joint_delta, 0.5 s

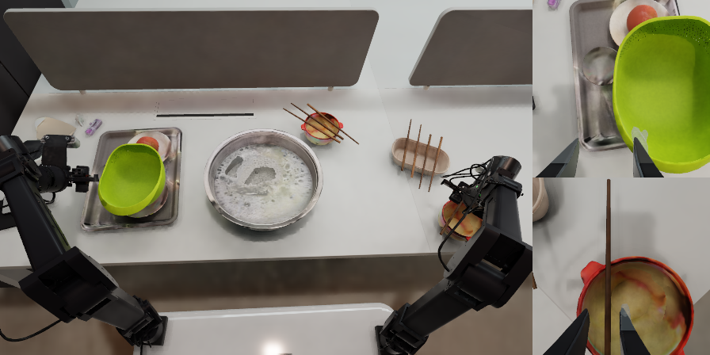R joints -34 99 77 -39 1 6, 352 -540 113, 35 -28 -90, -62 -78 0, 26. L joints 42 88 88 -62 23 37, 316 499 227, 57 0 -82, 1 -100 0, 43. Camera -97 24 915, 54 1 -84, 4 -100 2

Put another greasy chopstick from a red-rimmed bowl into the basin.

R497513484528498500501 L500500500500500500501
